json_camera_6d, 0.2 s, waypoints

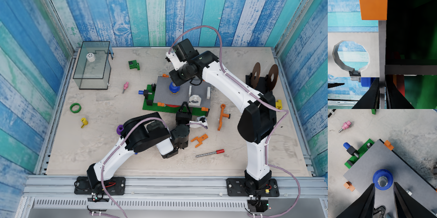R 52 -133 953, -30 6 95, 81 -51 28, 27. L 97 -17 1009, 14 -87 47, 3 48 88, 7. Camera 949, -2 -49 -87
{"right": {"position": [0.052, -0.133, 0.953], "rotation": [-0.502, -0.859, -0.104, 0.813, -0.509, 0.283], "gripper": 0.027}, "left": {"position": [0.097, -0.017, 1.009], "rotation": [0.989, 0.110, -0.097, 0.033, 0.481, 0.876], "gripper": 0.007}}

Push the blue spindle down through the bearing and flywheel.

{"right": {"position": [0.052, -0.133, 0.953], "rotation": [-0.502, -0.859, -0.103, 0.813, -0.509, 0.283], "gripper": 0.026}, "left": {"position": [0.096, 0.009, 0.996], "rotation": [0.984, 0.143, -0.108, 0.024, 0.490, 0.871], "gripper": 0.000}}
